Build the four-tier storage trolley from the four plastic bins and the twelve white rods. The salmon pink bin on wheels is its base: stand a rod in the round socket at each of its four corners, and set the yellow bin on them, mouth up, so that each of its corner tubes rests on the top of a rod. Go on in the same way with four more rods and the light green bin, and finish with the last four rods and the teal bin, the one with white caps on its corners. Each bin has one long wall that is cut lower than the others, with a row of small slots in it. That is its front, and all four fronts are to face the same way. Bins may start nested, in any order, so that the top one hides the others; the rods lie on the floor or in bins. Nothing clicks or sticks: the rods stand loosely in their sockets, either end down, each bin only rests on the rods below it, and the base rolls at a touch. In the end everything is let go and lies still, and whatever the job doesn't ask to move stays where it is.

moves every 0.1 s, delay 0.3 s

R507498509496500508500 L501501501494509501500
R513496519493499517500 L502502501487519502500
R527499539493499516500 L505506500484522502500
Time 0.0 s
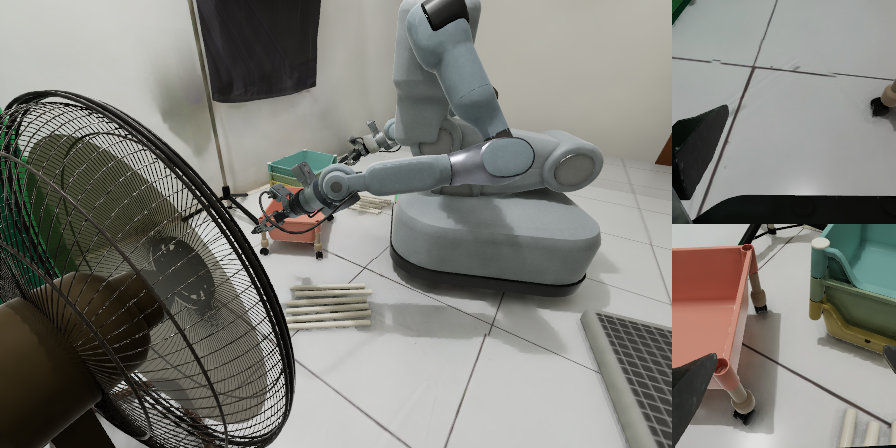C530 R499612568419558504507502600101e646535568 L444611438425558531542506590102e589551405

R532497551492500514500e508478524 L507509501484522502500
R527489562493501510487e504479529 L510512502485523501500
R522485565494500507487 L510512501485523501500
R508476565495501505478 L511513500484522502488
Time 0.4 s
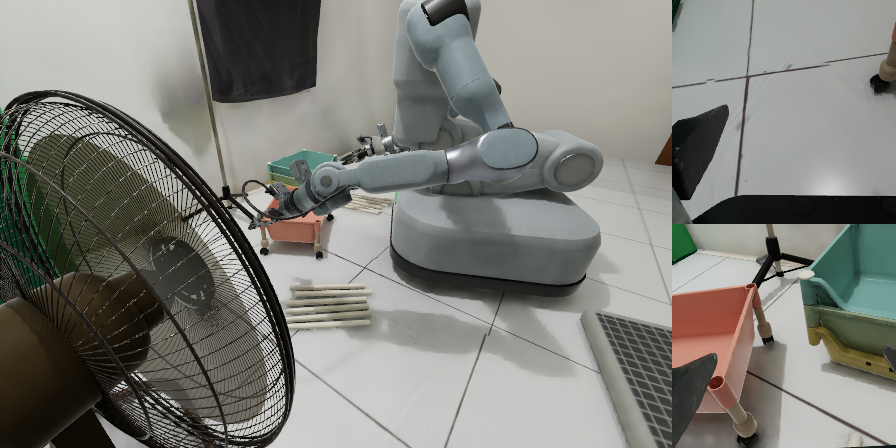C530 R504607577408538498503514599101e649529572 L444611439431562539563523575102e583545394

R500474565496502502485 L512514501484522502488
R489472562496503499478 L515517500485522502480
R483473562497504496485 L516518498485522502487
R475478559498505493479 L519522497485522502481
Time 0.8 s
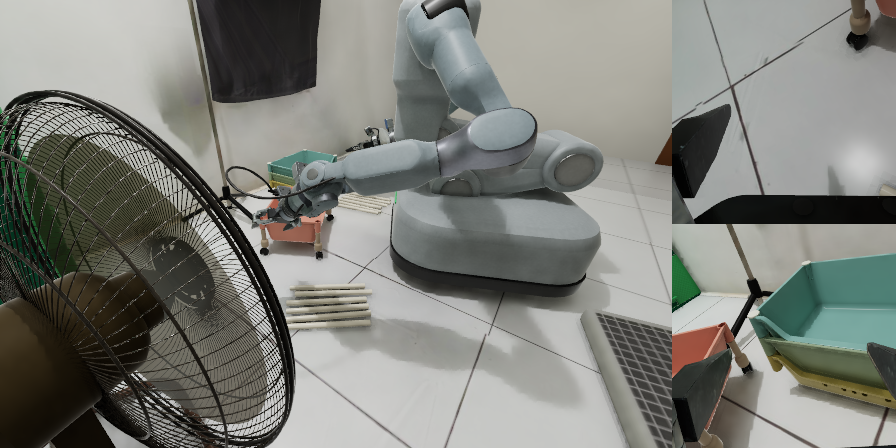C530 R510599602404528496503525597082e649522583 L448615439443569544581539543096e574536383

R469482559498506491485 L519522497485522502487
R463494556498508488478 L521525496484522502481
R459506554499509485485 L522524495484522502487
R459521546500510482491 L523524495485522502482
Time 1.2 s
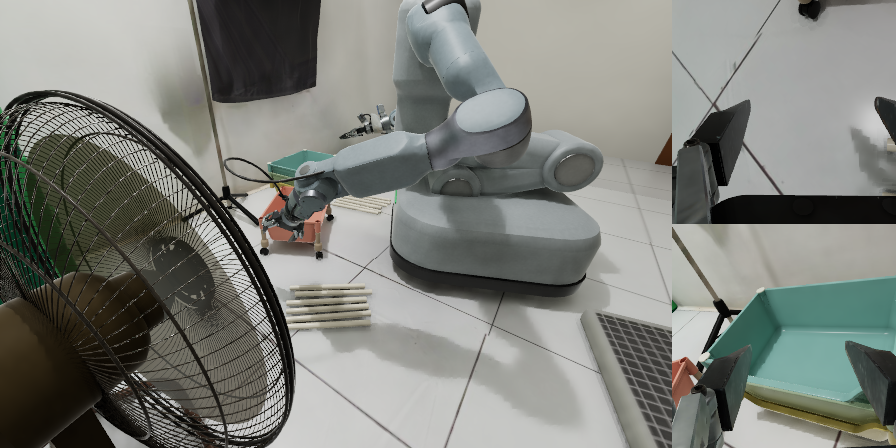C530 R504592624406534500511530595061e646519594 L454621439453576545587548511077e567529377

R460529541500511481500 L523524495485522502487
R467533529500511480500e450519530 L523524495485522502482
R472533524501511480500 L523523496485522502487
R479528513500508485500 L522520496485522502484
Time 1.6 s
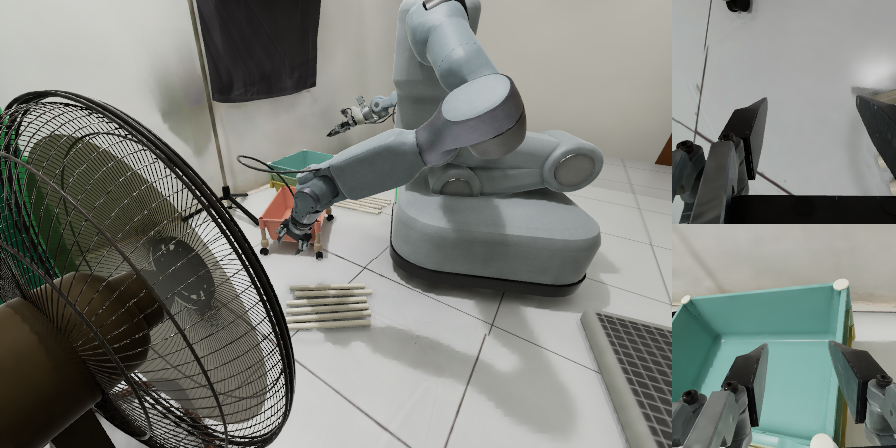C530 R487597648419557513533527590040e631522611 L463632436465585538581548467053e561524374

R484523507500506489500e464504517 L522518498485522502489
R493515503500504494500e480492516 L520515498485522503493
R497504502 L519514500485522502500
R501502501 L517513500485522502500
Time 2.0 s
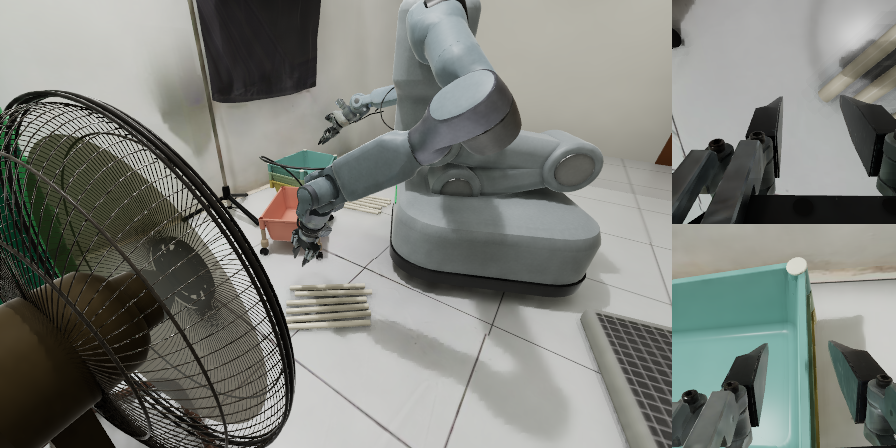C530 R478609656438575523551517584040e613529620 L472641433472592528563539433034e557523373

Re498487509 L515512501485522503500
Re497484511 L514513501485522502500
R501500501 L513514503485522501500
R502502499 L508517503487519502500
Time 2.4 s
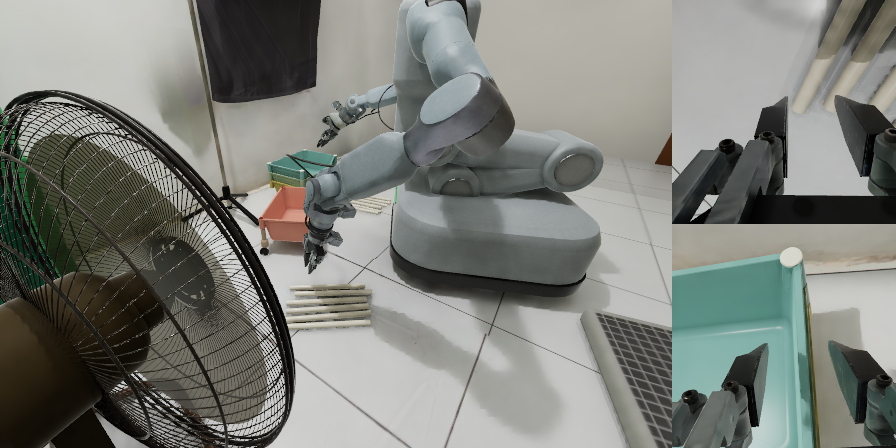C530 R477612656441577524553515583040e608527624 L478647431474596514536523410030e554524374

L507521503490516502500
Re497488508 L505514500494508500500
Re497489507 L503505499
hold
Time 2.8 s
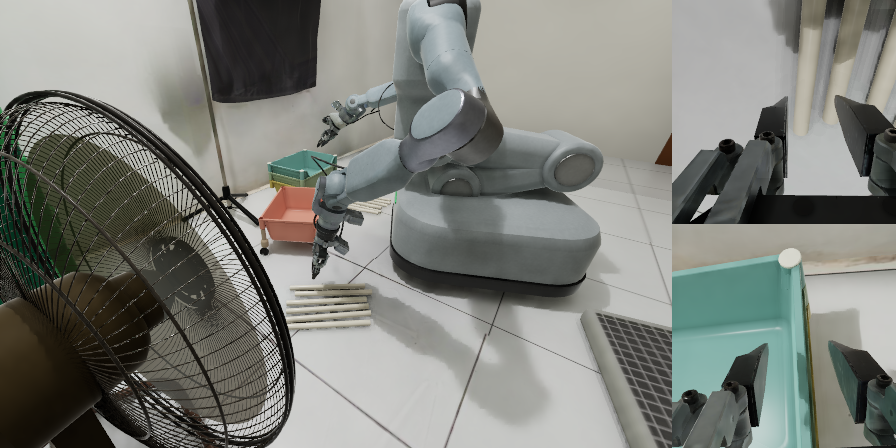C530 R477612657442577524554514583040e608524626 L482653432473596502507504400030e552528376

hold
hold
hold
hold
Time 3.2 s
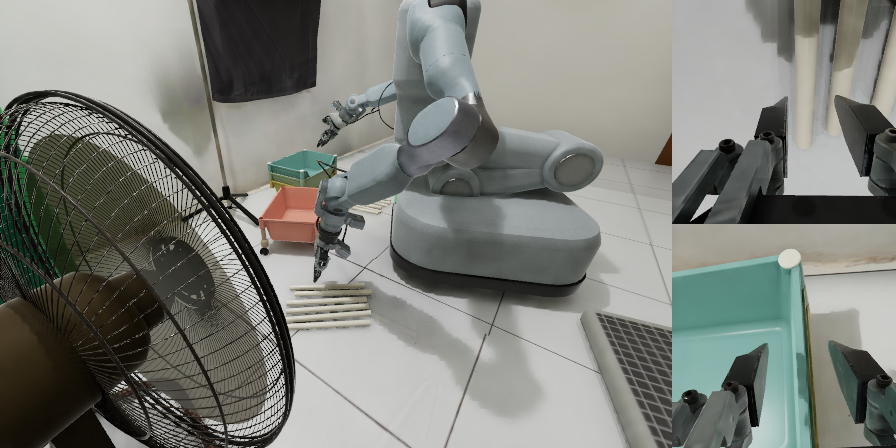C530 R477612657441577524553514583040e607522627 L483655432473596500503500400030e552531377

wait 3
R500507499 L500509501500499500500
R500515497 L499517502500498500500
R499520496 L500520502
R498520497 L499518499
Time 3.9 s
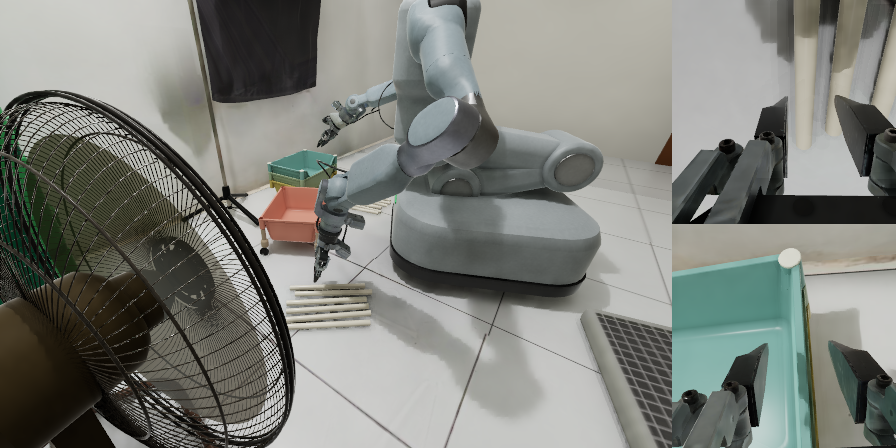C530 R477612657441577524554514583040e607522627 L483656431473596499503500400030e552531378

R498512499 L499510499
R499510499500501501491 L500507499
R498510499500500501491 L499506500
R499512497500500500494e495504499 L500507500
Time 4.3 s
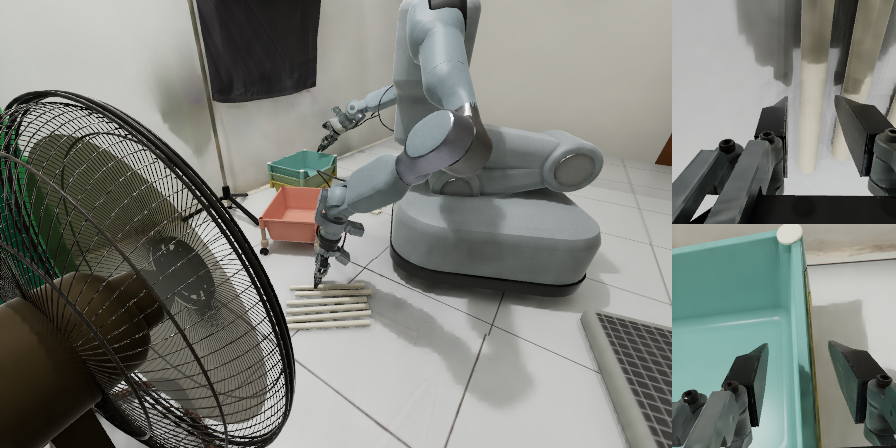C530 R477619655442577524554514583040e606526626 L483663432474597499504500400030e552536381

R498507500 L499504500
R499506500500500500491 L499502500
R499506501500500500491
R499508499500500500494 L499501501
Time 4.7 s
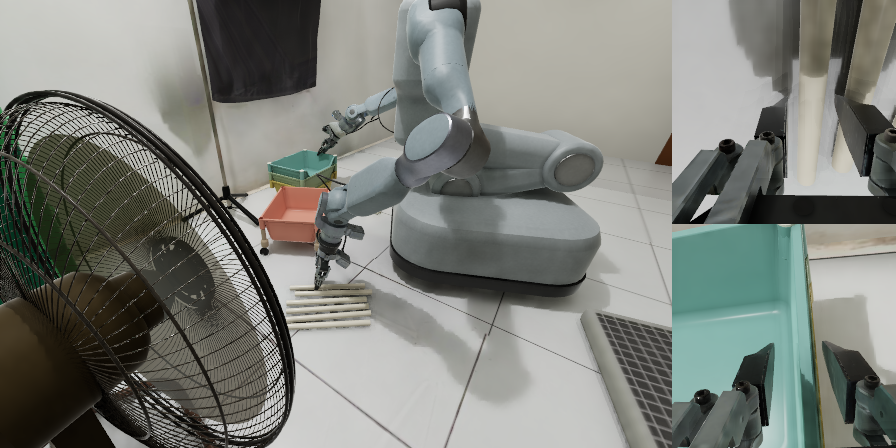C530 R477623654441577525554514583032e605528625 L483665432474597499505500400030e552537382

R498507499 L499501501
R498505499499500500487 L499500501501500500477
R498504499499500501487 L499500501500500500477
R499502499500500501479 L499500499500500500485
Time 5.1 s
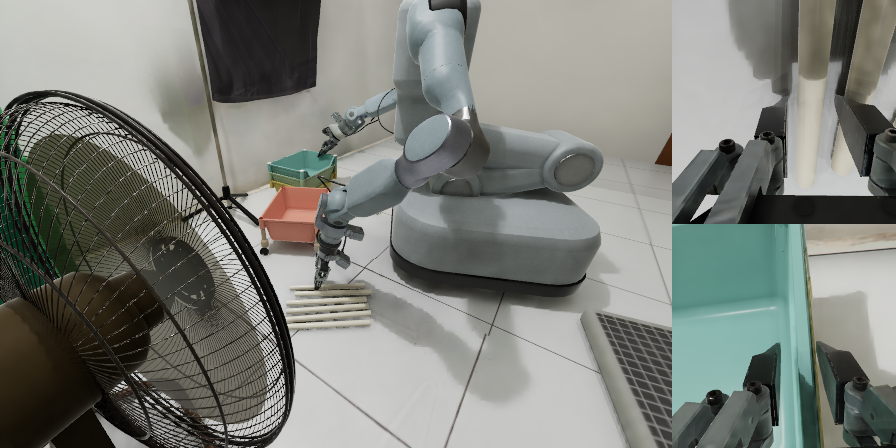C530 R476626655442577525554514583024e604529625 L483666432474597499505500400030e552537382

R500502499500500500486 L499500500500500500493
R500500500500500500494 L500500500500500500493
L500500500500500500493
hold
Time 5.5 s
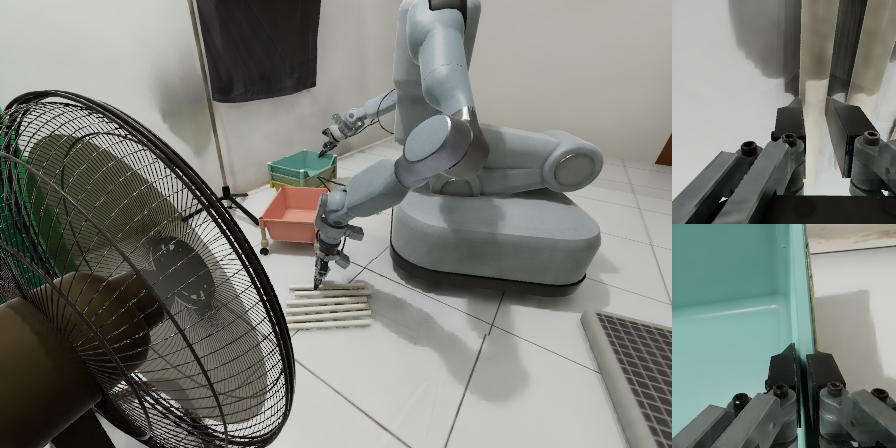C530 R476627654441577525554514583004e603530624 L483666432474596499505501400015e552537382

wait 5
R499497499 L497489502505495498490
R498493498 L494478505509491496490
R498487497 L483470509513487494490
R497482497 L479469516517484492490
R496474497 L470466518518483493490
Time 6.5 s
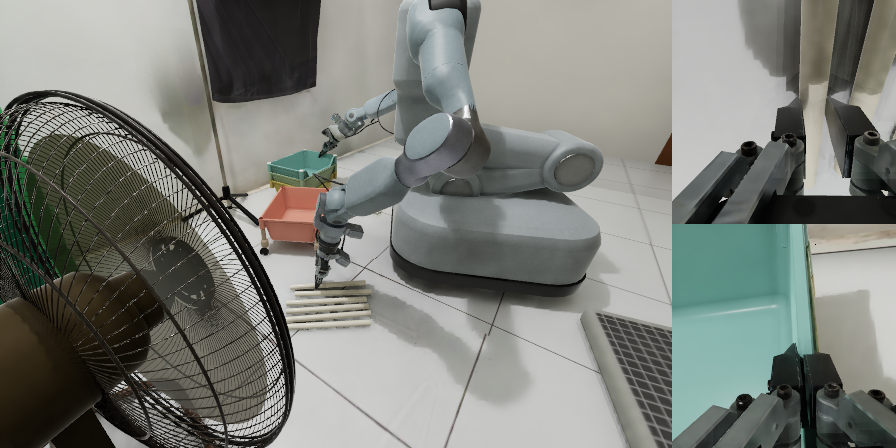C530 R476626654441577525554514583003e604530624 L483664433476597503510505401015e552536381

R494466498 L466465519518482494490
R495456501 L466465522518482494490
R496450502 L466464524518482494490
R503454503500505502497 L467461527519482495490e491499501
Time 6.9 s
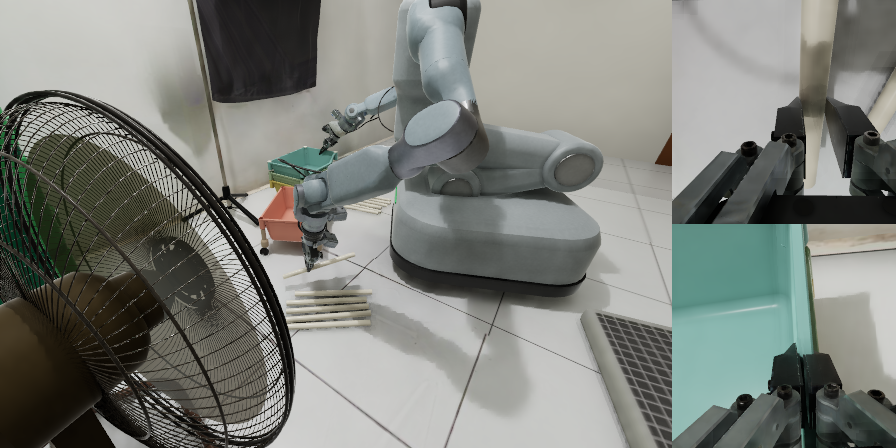C530 R477620653443578525555513583003e605526626 L476651441486596523534526410015e550533379

R510463502500510502497e514485500 L469460528519483496490e493498499
R526472502499517502497e523497490 L473459528519483496490
R536473505499523503497 L475458530520483496490
R547477507499525503497 L478459531520484496490
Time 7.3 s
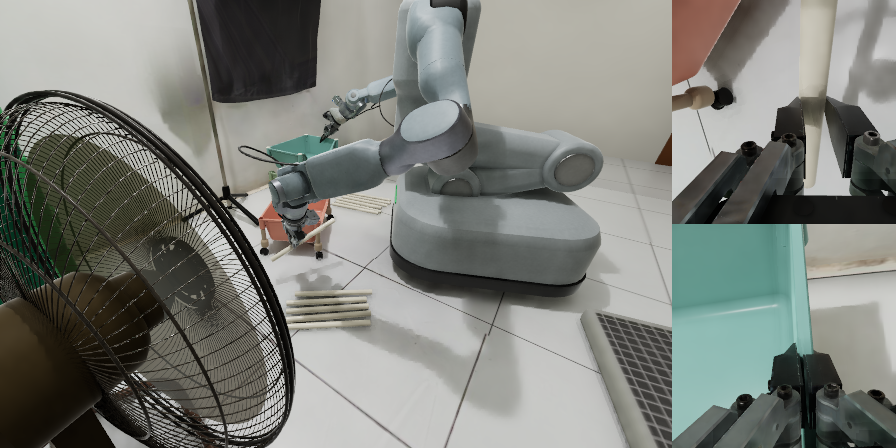C530 R479605656444578529559513579003e610518628 L463636452486588545558545432015e547534380

R552479507499524503497 L481460533521484496490
R557484510499524503497 L483464534522485497490
R558489512499524503497 L485468534522485498490
R560496513499524502497 L486475533522486497490
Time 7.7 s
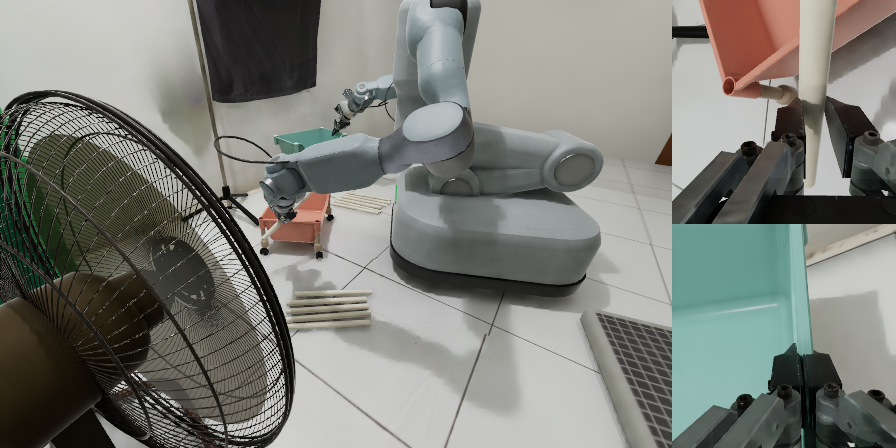C530 R498597659456578545582514556003e621520620 L453618465477573565575556464015e548536381

R559501513500524501497 L487479533523487497490
R558509513500525501497e516517466 L488488527524487498490
R557516513500525502497e511520466 L491495523524487497490
R552527511500526502497 L494508515517490497490
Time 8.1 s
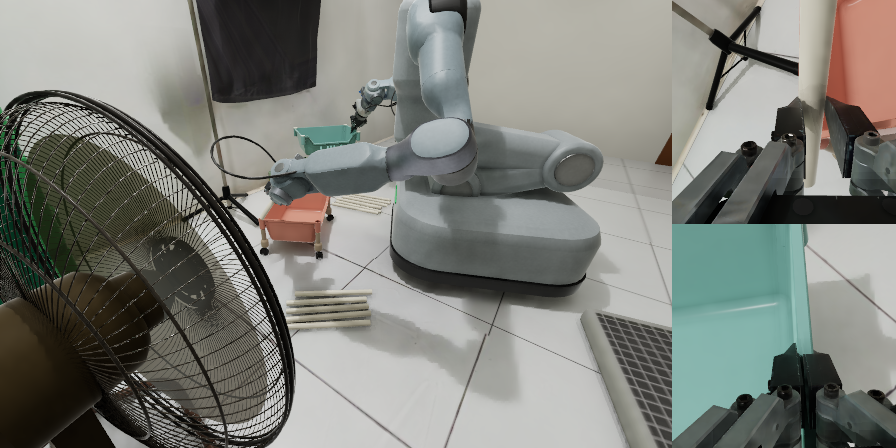C530 R524596665474578557596515523003e634525606 L447605479464550579581559499015e553543386

R548534510501526501497 L496514510510494498490
R537546503500526501497 L498511504504498498490
R531554499500526500497 L499504502
R520556496500525500497 L498499500
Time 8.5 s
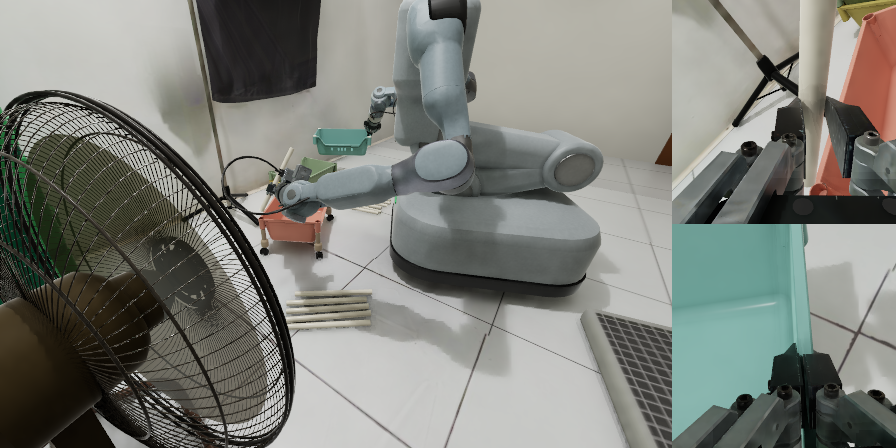C530 R546603669493578562598516492003e638531595 L443603488453528584580554527015e558552395

R514555494501524501497
R506548495501520501497
R504542495501518500497
R500529499501511500497e471524484
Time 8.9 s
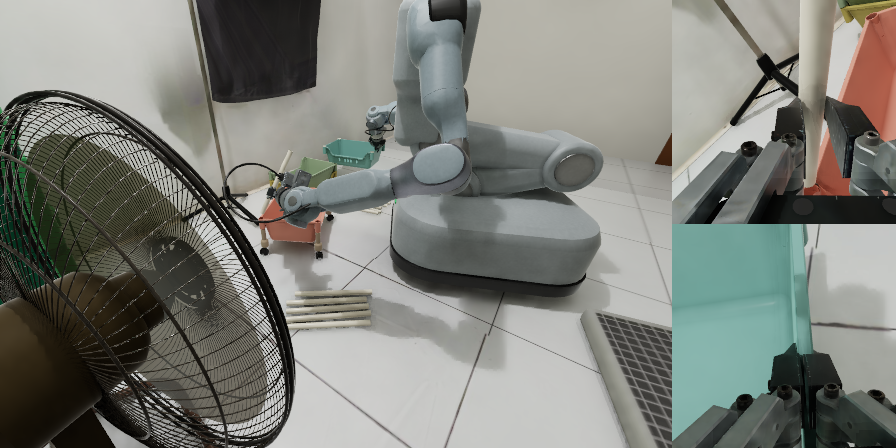C530 R561623669517577561589515456003e630545588 L442606489452526584580551530015e558554398

R498522499500506501497e479518483
R498518501501503501497
R498515505
R497512504
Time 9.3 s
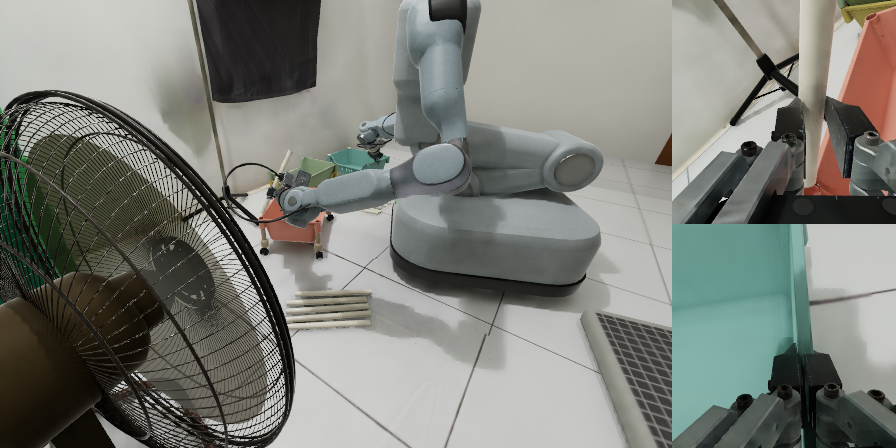C530 R564641666532577555575515436003e616557582 L443606489452526584580551530015e558554398

R497509502
R496504502e496504494
R496500502e497503495
R497499502
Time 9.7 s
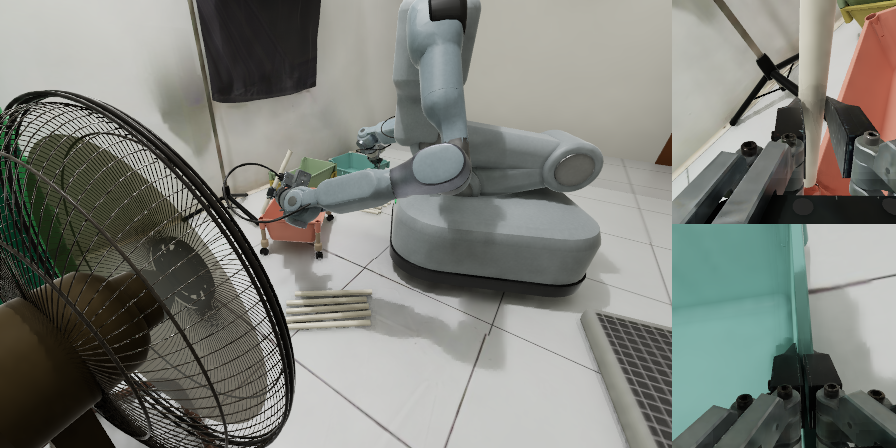C530 R564648666533577555574515435003e613560579 L443606489452526584580551530015e557554398

R497499503
R497499503
R497499502
R498499502
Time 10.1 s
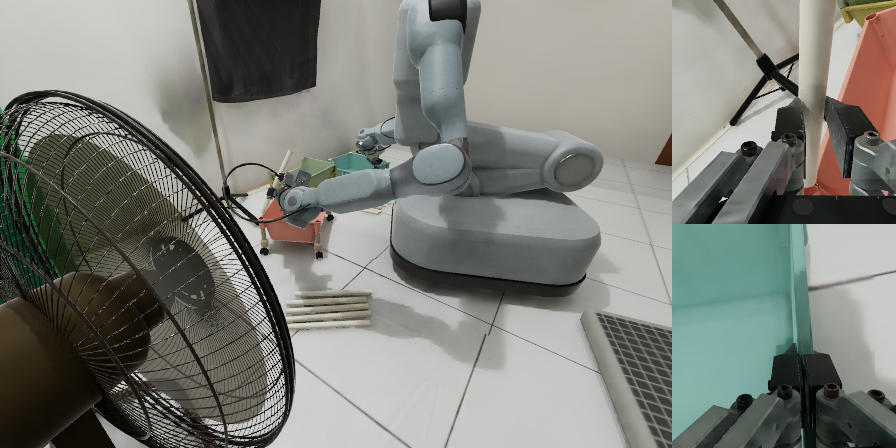C530 R563648666533577555574516435003e612561578 L443606489452526584580551530015e557554398

R498499502
R498499501
R499499501
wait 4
R500500501500500501515 L497504497
R500501501500500501515 L493508494
R502500499499500500526 L493508495
R503500496499500499518 L496507498
R503488495499500499511 L500506501
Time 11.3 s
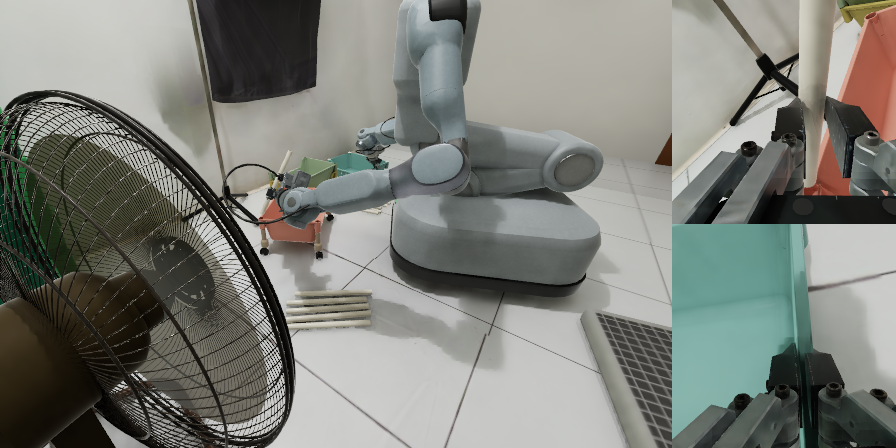C530 R562648668532576556574517435009e612561578 L442607488452526584580551530015e557554398

R502477493 L501506501
R497461490497494501500 L501503501
R493450486493488502500 L501502501501499499490
R487446484491481504500e536478498 L499500500503498495490
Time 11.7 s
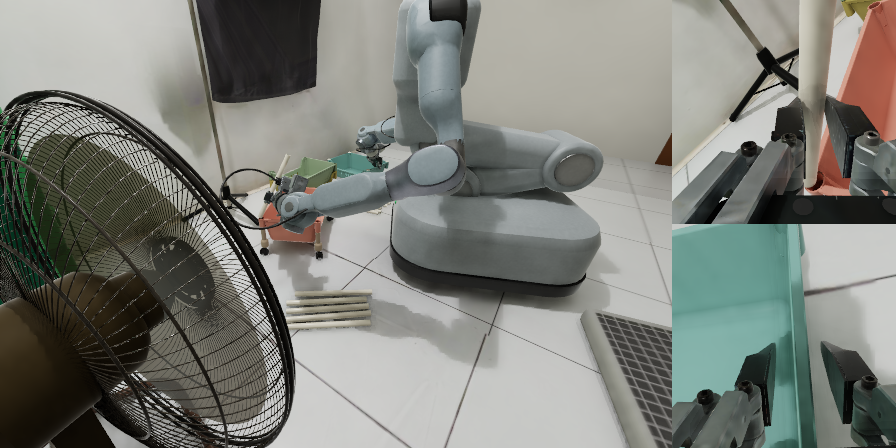C530 R563645666532577556574516434030e614560578 L441609487452526584581551530015e555555399

R480446483490477506500e535475499 L497500499505497491490
R472450478490476506500 L494500497506496488490
R466450478492476506500 L491499496507495486490
R456458473493476506500 L488499494508495485490
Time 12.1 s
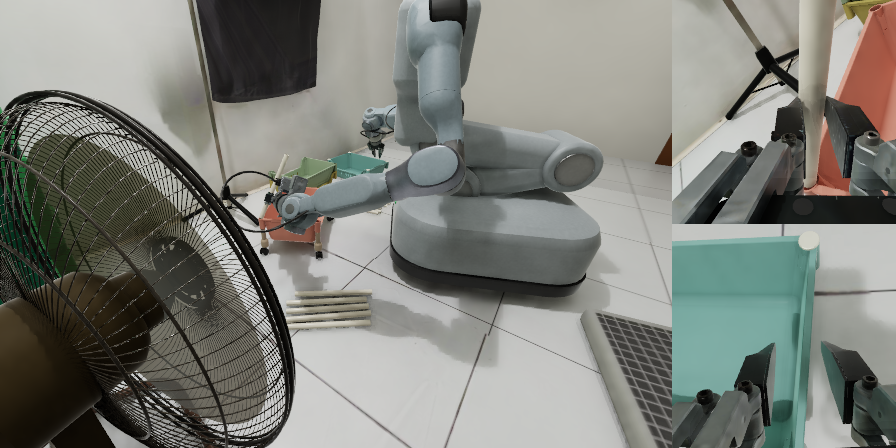C530 R559626660519584551585513449030e625552579 L441609487452526584582546533015e555555400

R450464472494477505500 L486500493509495484490
R443476471495478505500e493488534 L485503492509494484490
R439483472497480504500e485490539 L485505492509494485490
R438492470498482503505 L491504495505497491490
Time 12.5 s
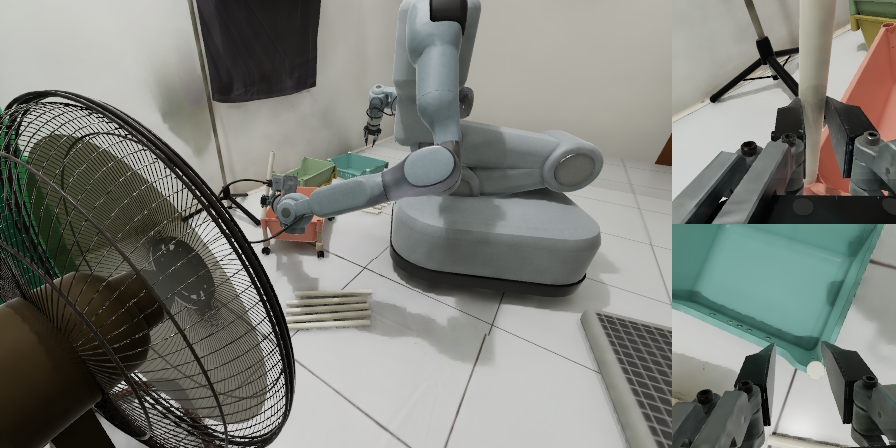C530 R546610652497590544595515475030e633545583 L438609486452526584587527541015e553555400

R436497470498483503505 L496502497
R436502470499484502505e462501536 L498500499
R436505472500484501500e457499538
R437508472501485500500
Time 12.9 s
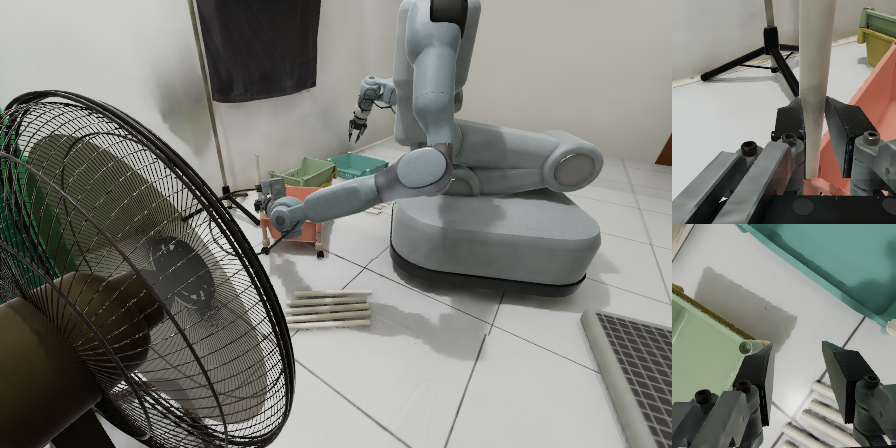C530 R518602639479591536598521504033e625542598 L433611484453526584588505548015e550557402

R438510472502485500500
R437512472503485500500
R437513472503486499500e443510509
R437515470504485498500e440510504
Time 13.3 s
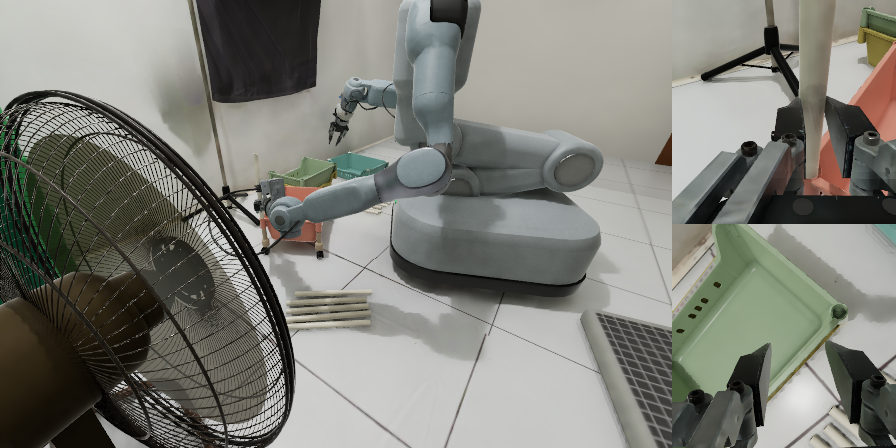C530 R492603628469590532594523525036e607544610 L433611484453527584588504548015e550557402

R438515472506484497500
R439518469506484495500
R440518469507483494500
R444519469509481492500
